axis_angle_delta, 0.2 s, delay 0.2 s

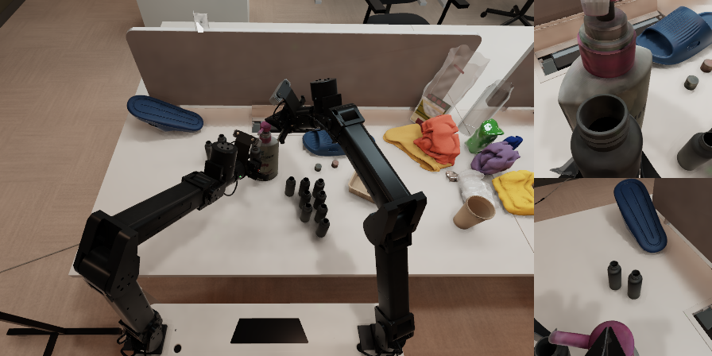R 513 3 277, 36 82 -44, 91 -40 0, 0. L 455 46 177, 75 -46 -47, -51 -86 3, 30. Camera -85 21 863, 57 -2 -82, 0 -100 2

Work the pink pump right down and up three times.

left position: 1.2 -0.7 0.5; rotation: 0.43 0.90 -0.02 1.3; gripper: 0.0
